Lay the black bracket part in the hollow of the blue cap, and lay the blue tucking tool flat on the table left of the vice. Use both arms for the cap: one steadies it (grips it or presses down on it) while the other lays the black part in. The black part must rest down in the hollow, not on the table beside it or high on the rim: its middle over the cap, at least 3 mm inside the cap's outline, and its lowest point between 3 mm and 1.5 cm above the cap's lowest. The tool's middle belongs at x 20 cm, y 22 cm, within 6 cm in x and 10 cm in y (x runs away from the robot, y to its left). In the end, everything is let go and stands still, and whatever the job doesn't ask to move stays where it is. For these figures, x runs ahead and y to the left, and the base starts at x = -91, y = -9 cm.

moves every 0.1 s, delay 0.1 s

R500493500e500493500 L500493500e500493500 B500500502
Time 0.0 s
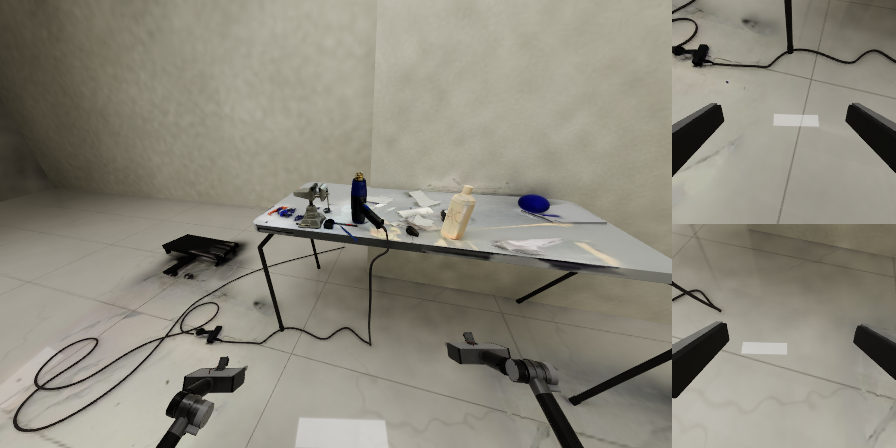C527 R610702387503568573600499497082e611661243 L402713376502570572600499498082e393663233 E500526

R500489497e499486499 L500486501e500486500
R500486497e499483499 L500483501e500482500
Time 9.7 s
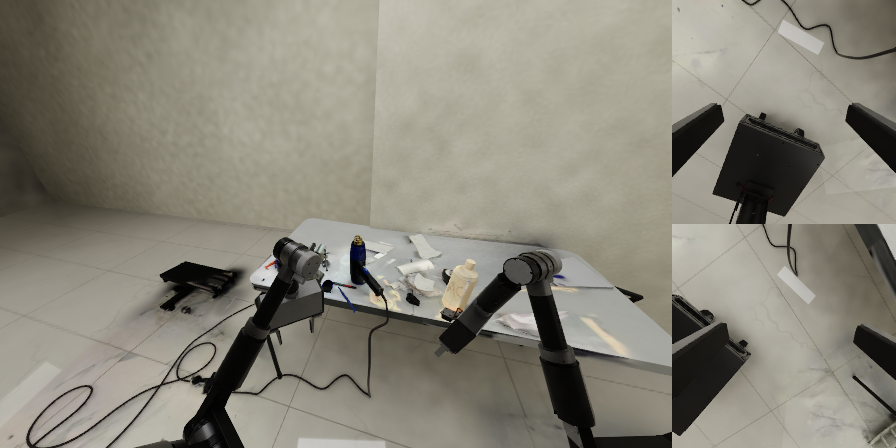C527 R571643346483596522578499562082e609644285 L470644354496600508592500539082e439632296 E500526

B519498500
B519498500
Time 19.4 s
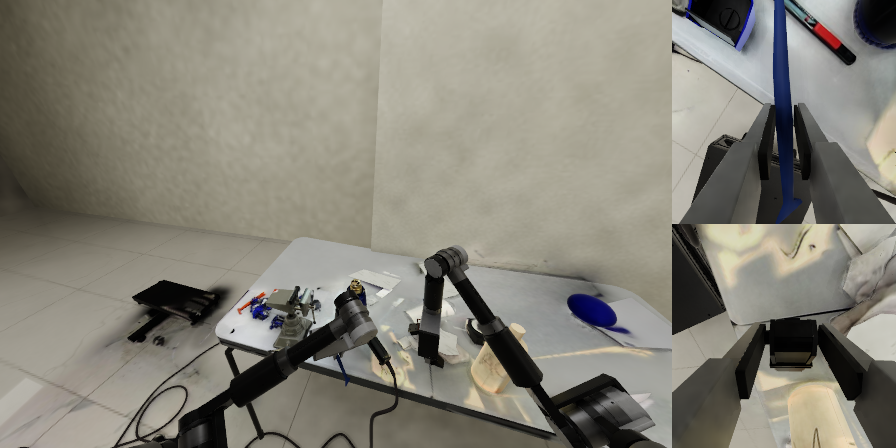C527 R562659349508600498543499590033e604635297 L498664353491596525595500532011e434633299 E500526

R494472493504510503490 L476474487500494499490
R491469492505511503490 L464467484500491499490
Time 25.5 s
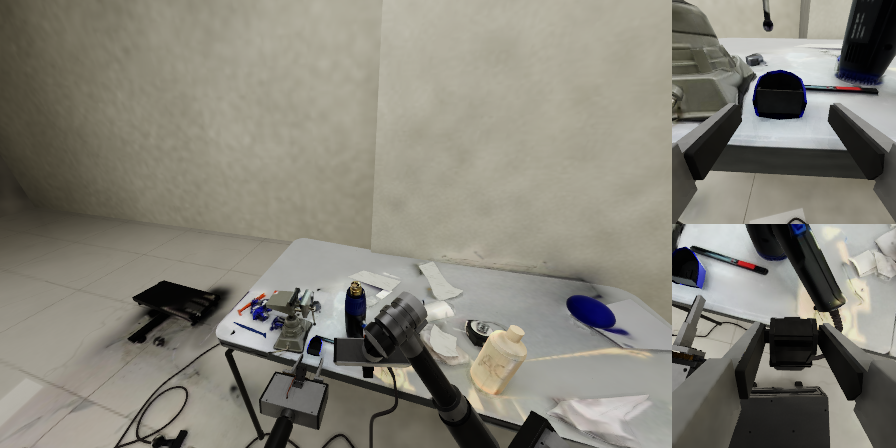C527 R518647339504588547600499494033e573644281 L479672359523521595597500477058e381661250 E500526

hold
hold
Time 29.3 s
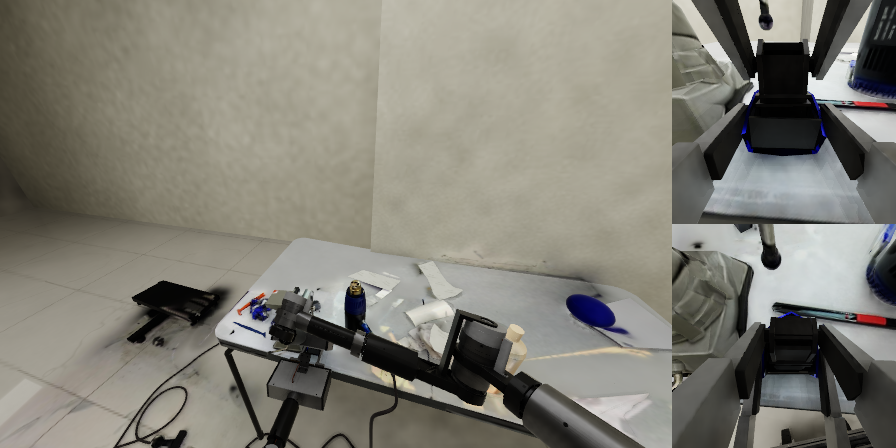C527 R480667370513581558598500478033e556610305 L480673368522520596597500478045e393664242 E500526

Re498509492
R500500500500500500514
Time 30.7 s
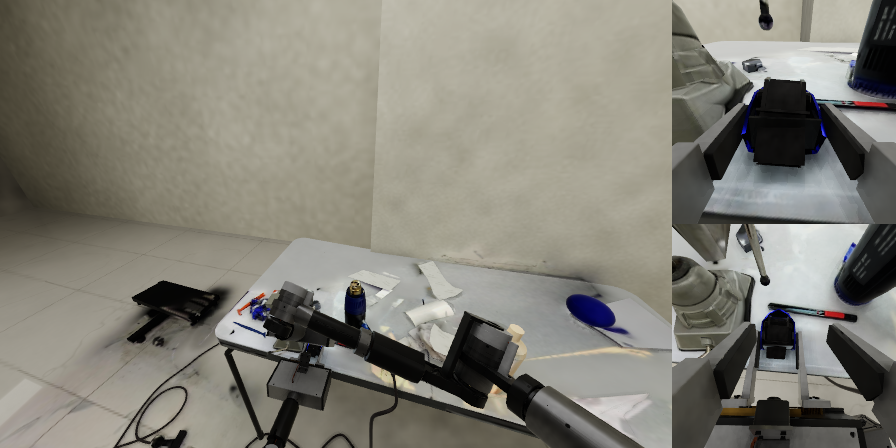C527 R482651361513580558598499478046e558612305 L480673368522520596597500478045e393664242 E500526

R507476483e496516488 L499501500500499499510
R503490489
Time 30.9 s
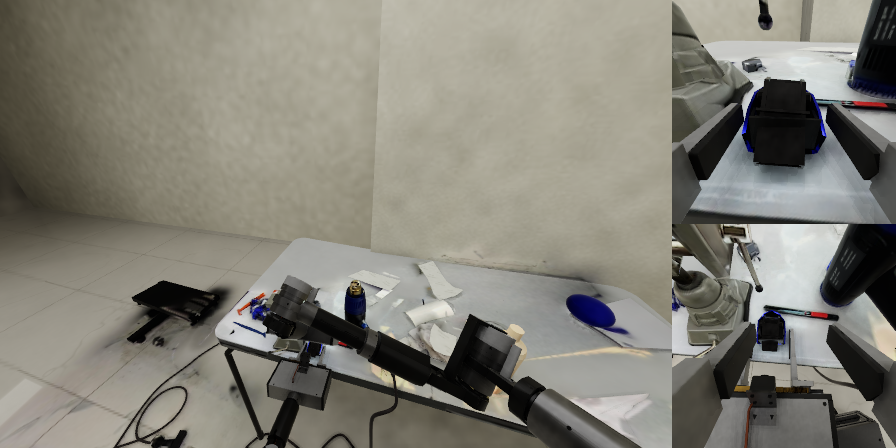C527 R485644357513580559598500478046e558613304 L480673368522520596598500478055e394664241 E500526

R500498497
L499499492
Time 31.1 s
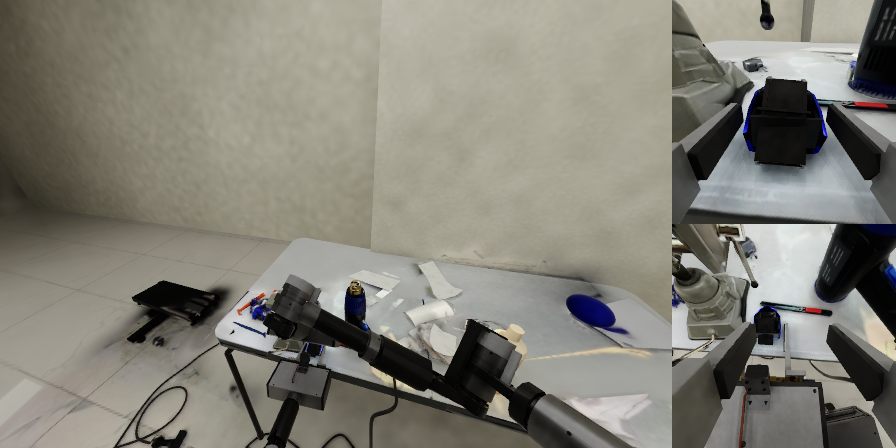C527 R486642355513580558598500478046e558615303 L480673368521520596598500478055e394664240 E500526

L497499483
Re494511489 L496500477
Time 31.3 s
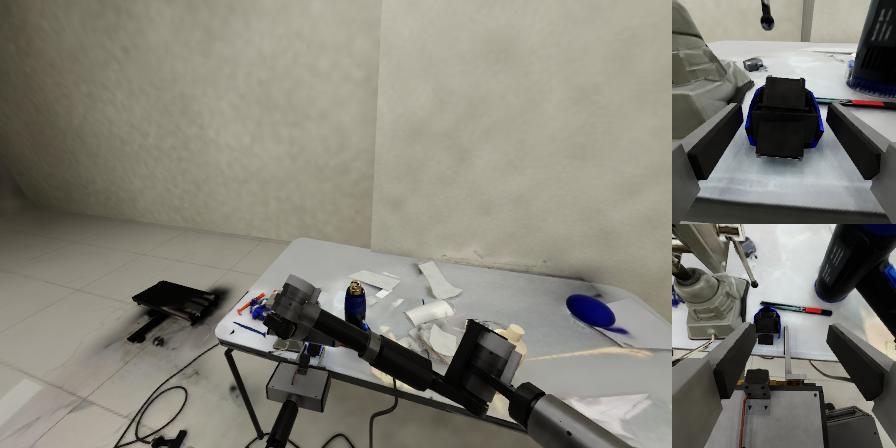C527 R486642355513580558598500478046e557615302 L480673366521520596598500478055e394664238 E500526

Re493514486 L495499474
R499503498 L495499475
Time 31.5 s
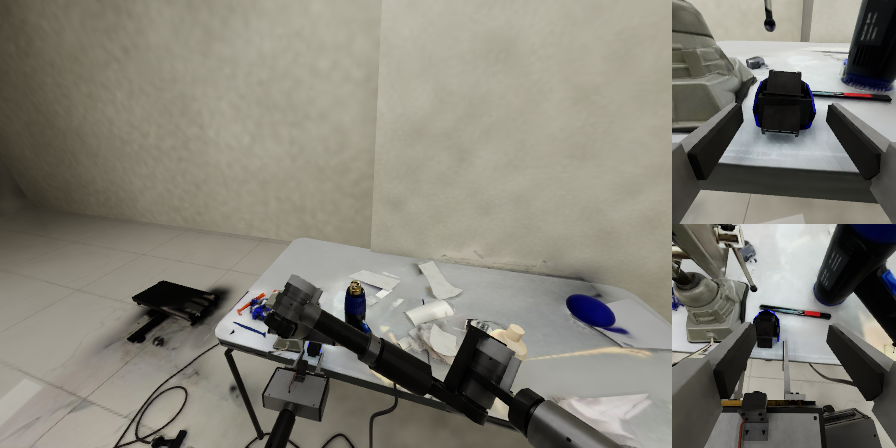C527 R486643356513580558598500478046e557617301 L479673361521520596598500478055e392664234 E500526

L496499477e499499473
L498500487e503500481
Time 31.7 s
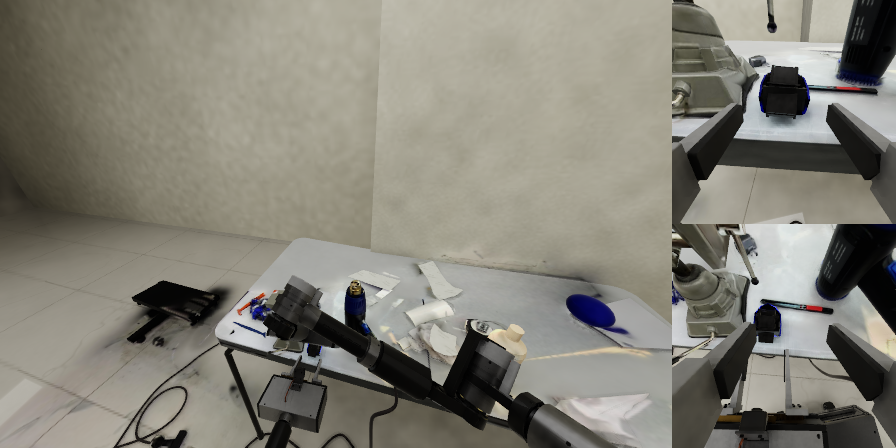C527 R485643355513581558598500478046e556618300 L477672356522520596598500478055e390664230 E500526

Re495508491 L499502496
Re496507492
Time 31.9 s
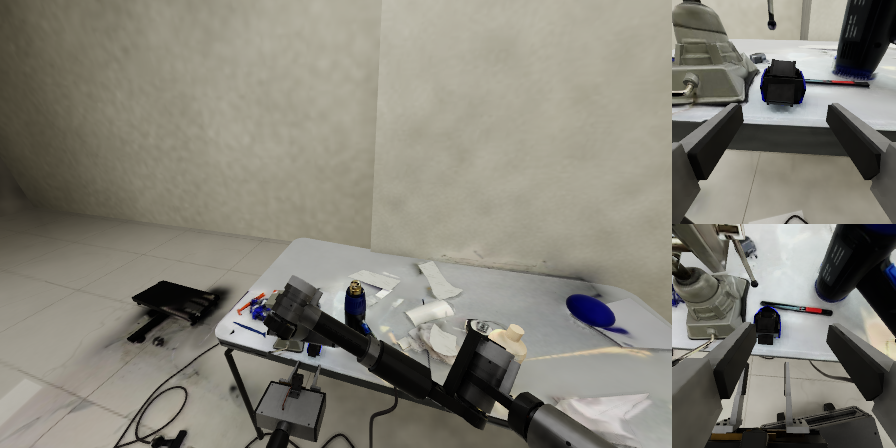C527 R486643355513580558598500478046e556618300 L477673353522520596598500478055e390664226 E500526

hold
hold
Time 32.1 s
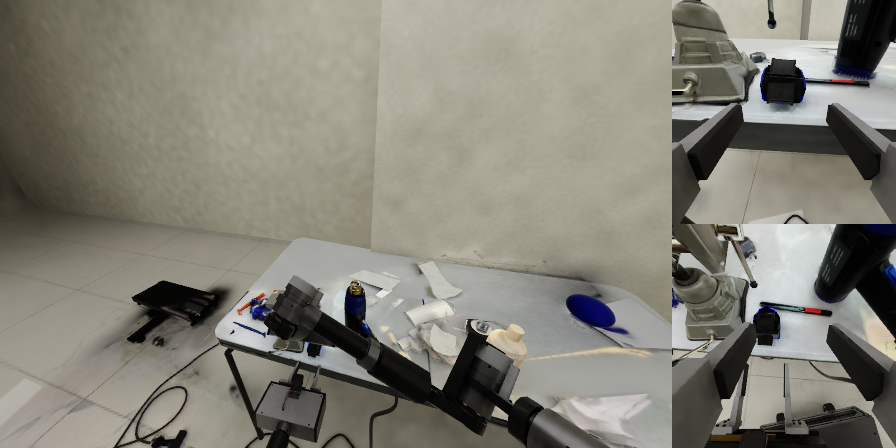C527 R486643356513580558598500478046e556619299 L477673353521520595598500478055e391664226 E500526

hold
hold
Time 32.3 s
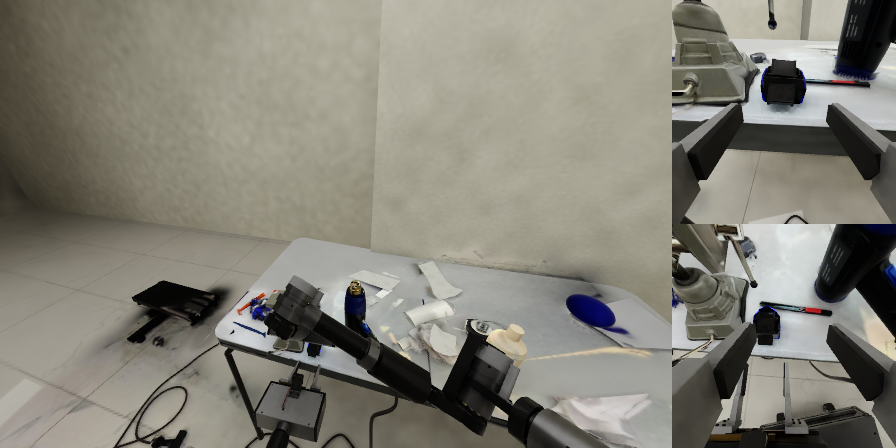C527 R486643356513580558597500478046e556619299 L477673353521520596598500478055e391664226 E500526

hold
hold
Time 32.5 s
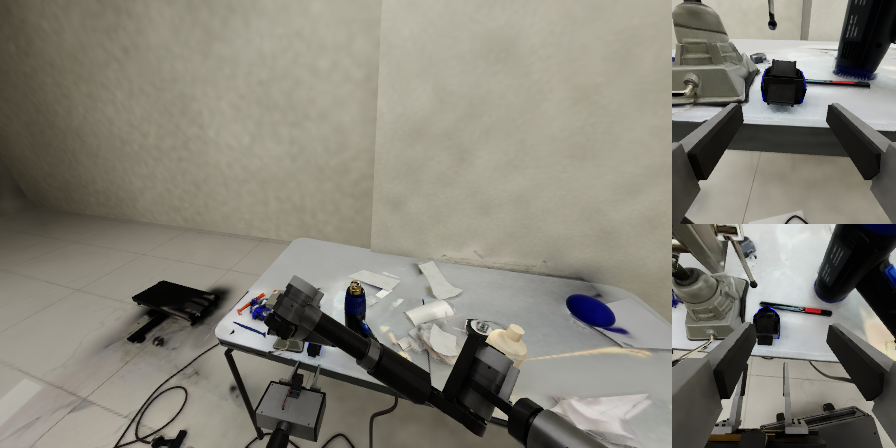C527 R486643356513580558597500478046e555619298 L477673353521520596598500478055e391664226 E500526

hold
hold
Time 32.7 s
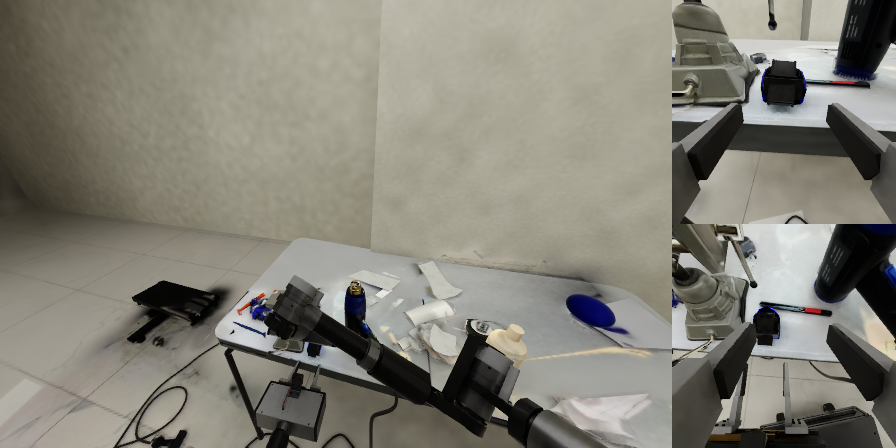C527 R486643356513580558597500478046e555619298 L477673353521520596598500478055e391664226 E500526

hold
hold
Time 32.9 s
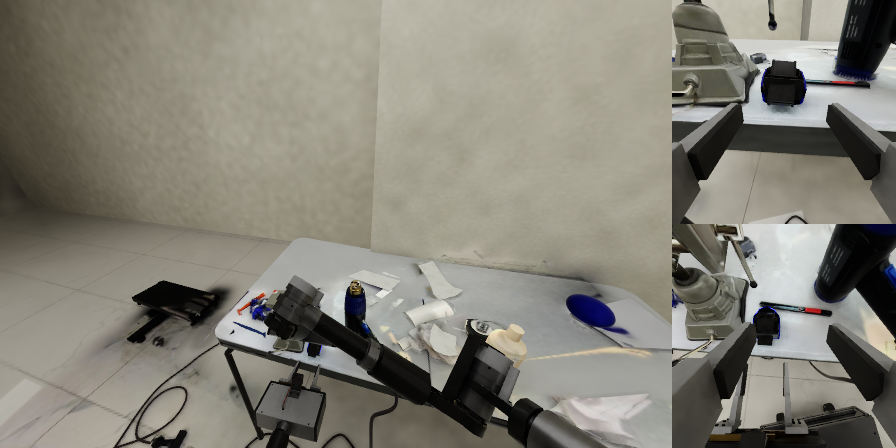C527 R486643356513580558597500478046e555619298 L477673353521520596598500478055e391664226 E500526

hold
hold
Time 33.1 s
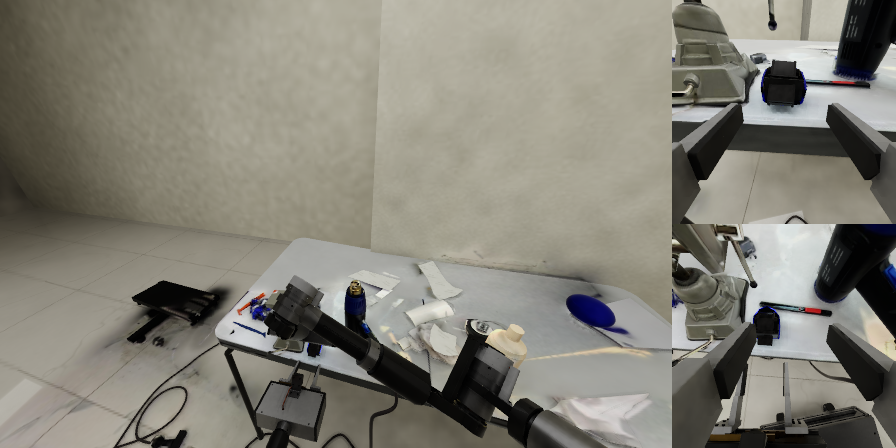C527 R486643356513580558597500478046e555619298 L477673353521520596598500478055e391664226 E500526

hold
hold
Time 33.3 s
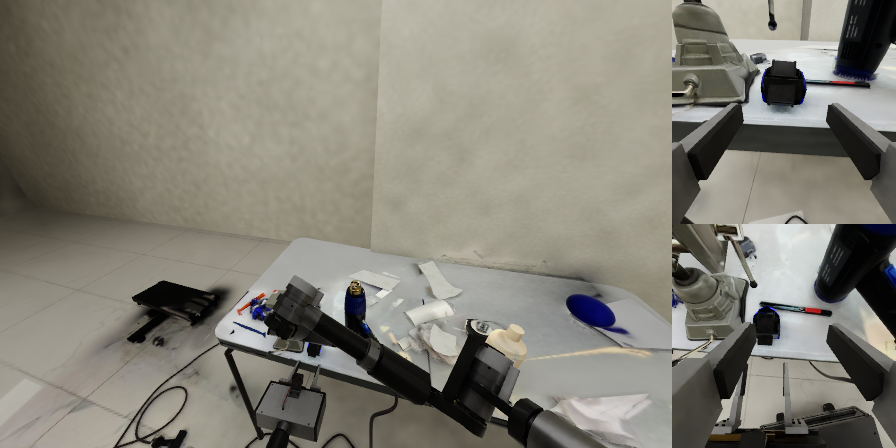C527 R486643356513580558597500478046e555619298 L477673353521520596598500478055e391664226 E500526

hold
hold
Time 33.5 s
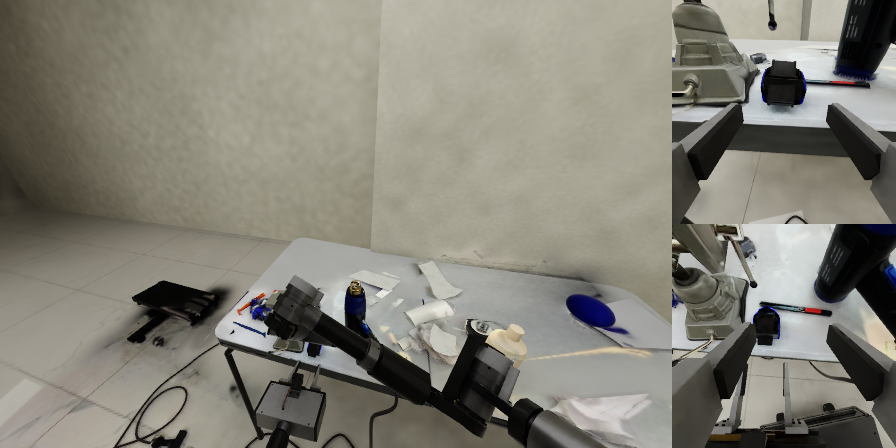C527 R486643356513580558597500478046e555619298 L477673353521520596598500478055e391664226 E500526

hold
hold
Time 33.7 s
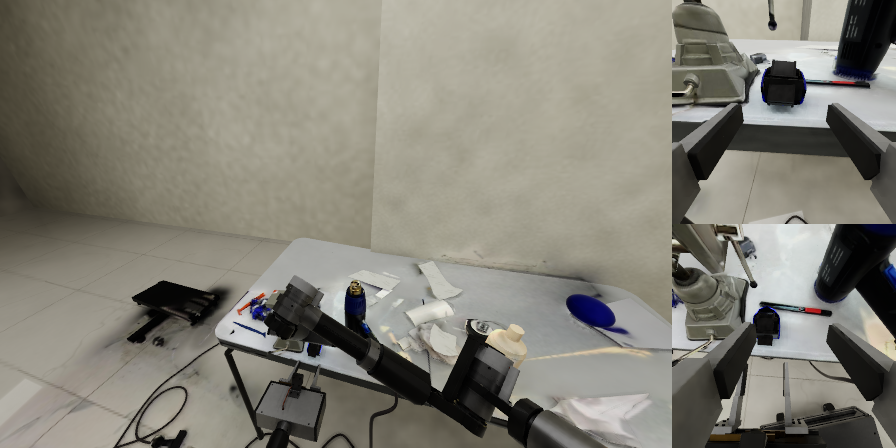C527 R486643356513580558597500478046e555619298 L477673353521520596598500478055e391664226 E500526

done
